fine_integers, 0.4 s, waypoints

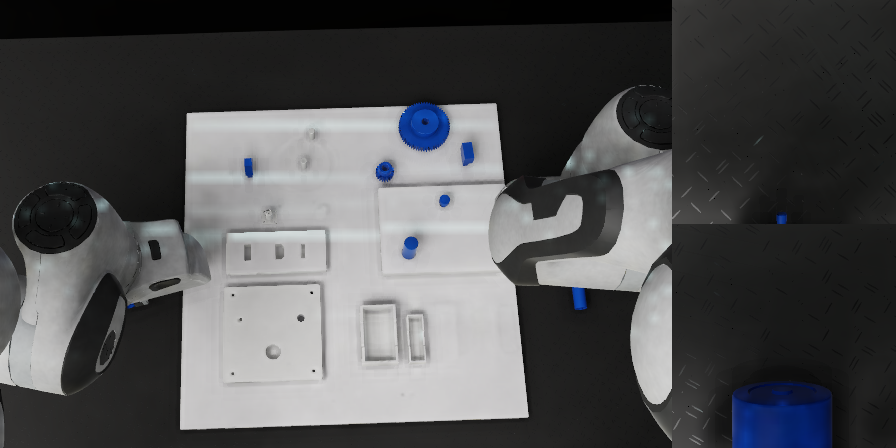R 469 -320 24, 0 0 -100, -2 -100 0, 51. L 409 200 16, 0 1 -100, 21 -98 -1, 12. Camera 147 -23 1006, 32 -2 -95, -6 -100 0
46934,-31971,2373,31395,-324,-63,5075,40856,20027,1560,-31176,-3368,26,1242

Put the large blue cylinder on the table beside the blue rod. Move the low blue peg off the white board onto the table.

46930,-31996,2373,31398,-336,-62,5010,40868,20076,1547,-31181,-3394,25,3170
